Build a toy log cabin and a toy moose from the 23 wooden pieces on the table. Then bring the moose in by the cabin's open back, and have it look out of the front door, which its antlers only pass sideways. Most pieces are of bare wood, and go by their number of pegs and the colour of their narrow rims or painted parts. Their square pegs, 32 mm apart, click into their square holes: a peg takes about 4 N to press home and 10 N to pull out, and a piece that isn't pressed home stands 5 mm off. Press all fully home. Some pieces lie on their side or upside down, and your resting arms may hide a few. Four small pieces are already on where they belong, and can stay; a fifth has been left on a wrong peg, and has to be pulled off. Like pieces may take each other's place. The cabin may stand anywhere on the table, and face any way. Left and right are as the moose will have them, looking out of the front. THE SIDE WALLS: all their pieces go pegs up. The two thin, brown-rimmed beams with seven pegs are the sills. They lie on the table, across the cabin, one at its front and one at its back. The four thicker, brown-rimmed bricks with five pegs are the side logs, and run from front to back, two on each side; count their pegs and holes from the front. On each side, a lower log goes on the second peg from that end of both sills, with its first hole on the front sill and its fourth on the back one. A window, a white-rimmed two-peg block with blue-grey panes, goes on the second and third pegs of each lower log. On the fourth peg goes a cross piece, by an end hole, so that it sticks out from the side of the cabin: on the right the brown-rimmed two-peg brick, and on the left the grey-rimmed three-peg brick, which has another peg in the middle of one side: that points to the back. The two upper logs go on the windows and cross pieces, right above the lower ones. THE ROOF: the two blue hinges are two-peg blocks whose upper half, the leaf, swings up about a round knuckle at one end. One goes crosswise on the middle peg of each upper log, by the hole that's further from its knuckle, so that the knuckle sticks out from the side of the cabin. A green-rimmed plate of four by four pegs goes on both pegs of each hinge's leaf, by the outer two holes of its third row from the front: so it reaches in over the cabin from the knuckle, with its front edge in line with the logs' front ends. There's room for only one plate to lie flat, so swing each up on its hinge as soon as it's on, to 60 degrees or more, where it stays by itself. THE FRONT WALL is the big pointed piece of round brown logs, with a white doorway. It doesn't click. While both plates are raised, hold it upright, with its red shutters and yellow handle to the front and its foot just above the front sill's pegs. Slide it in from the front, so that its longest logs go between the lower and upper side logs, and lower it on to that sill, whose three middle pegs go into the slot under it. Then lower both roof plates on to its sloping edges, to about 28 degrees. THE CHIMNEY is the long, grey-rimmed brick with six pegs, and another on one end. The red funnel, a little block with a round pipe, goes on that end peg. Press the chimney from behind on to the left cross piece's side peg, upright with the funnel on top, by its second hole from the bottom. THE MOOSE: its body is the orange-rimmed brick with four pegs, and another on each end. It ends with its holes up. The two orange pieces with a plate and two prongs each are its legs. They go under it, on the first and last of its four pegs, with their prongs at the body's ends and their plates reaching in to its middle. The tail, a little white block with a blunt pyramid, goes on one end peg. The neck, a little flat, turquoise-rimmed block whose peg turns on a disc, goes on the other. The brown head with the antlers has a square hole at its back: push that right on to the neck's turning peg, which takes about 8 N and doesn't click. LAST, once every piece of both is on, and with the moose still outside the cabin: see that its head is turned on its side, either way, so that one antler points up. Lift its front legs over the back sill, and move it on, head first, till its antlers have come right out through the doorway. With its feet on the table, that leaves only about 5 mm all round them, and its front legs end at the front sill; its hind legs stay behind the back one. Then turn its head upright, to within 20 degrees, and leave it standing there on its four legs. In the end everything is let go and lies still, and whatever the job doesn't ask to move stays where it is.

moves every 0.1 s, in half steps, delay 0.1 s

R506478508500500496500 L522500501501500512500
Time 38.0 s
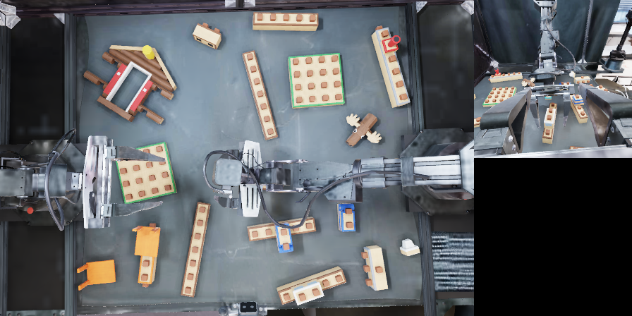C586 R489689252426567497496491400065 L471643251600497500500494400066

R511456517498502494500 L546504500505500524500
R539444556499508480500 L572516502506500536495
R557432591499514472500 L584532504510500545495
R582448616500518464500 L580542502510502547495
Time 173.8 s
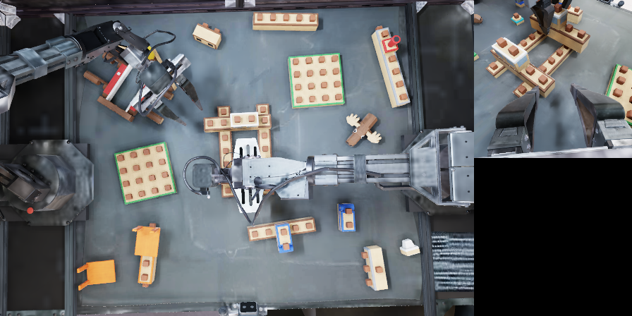C586 R509700254499600499504499400031 L476690287562547437430498429043

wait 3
R500502500
R500508498
R500508500
R500510498
R500506500
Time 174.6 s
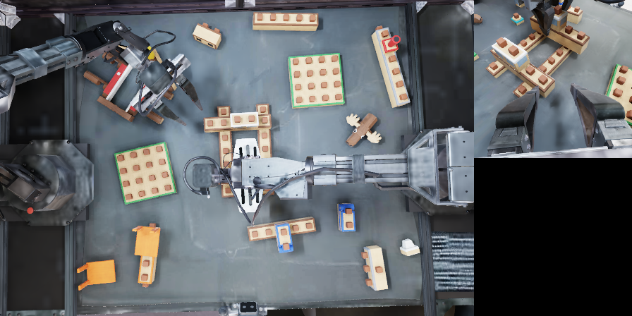C586 R509701254499600499504499400031 L476690287562547437430498429043

hold
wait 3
R500508500
R498512500
R498510498
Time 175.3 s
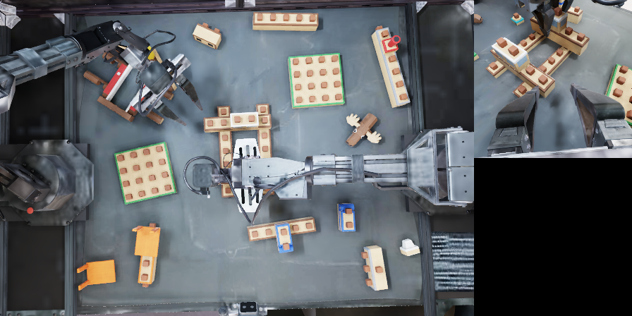C586 R508702254499600499503499400031 L476690287562547437430498429043

R500508498
R500506498
R502502498
R500502496
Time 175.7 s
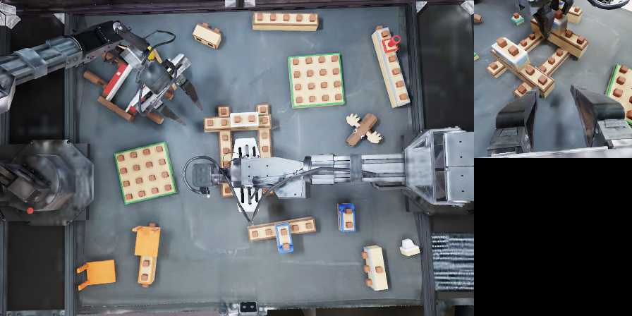C586 R508703254499600499504499400031 L476690287562547437430498429043

hold
hold
R500502496
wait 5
R502506500
R504512500502500498490
R506520500
R508524500500500496490
R510532501
R512532499500500494490
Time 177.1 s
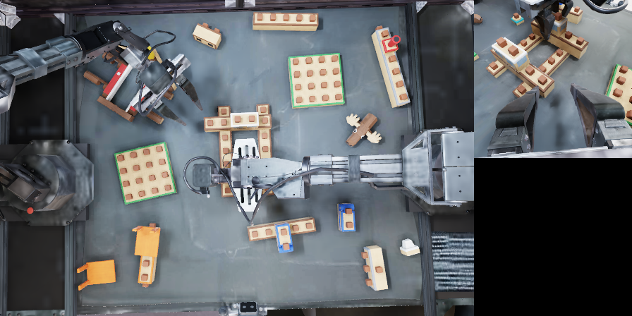C586 R508704254499600499504499400031 L476690287562547437430498429043

R512526501
R510526501
R510524501
R510524501
R506512500500500498490
R502504500
R500498500500500500490
R500494500
R500496500
R500496500
R500494500
R500494500
R500494500
R498494500
hold
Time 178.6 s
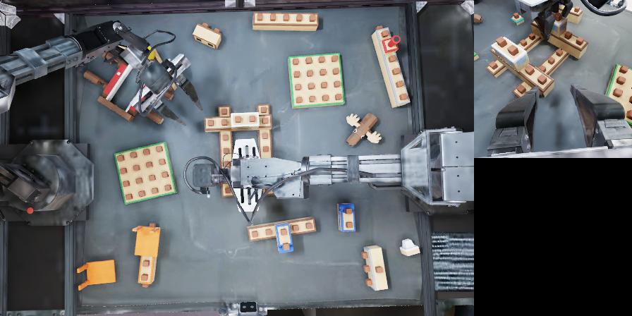C586 R509704254500600499504499400031 L476690287562547437430498429043

R498496502
R496496500
R496496502
R496496500
R496496502
R498496500
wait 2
R498498502502500502514
R498498500500500502514
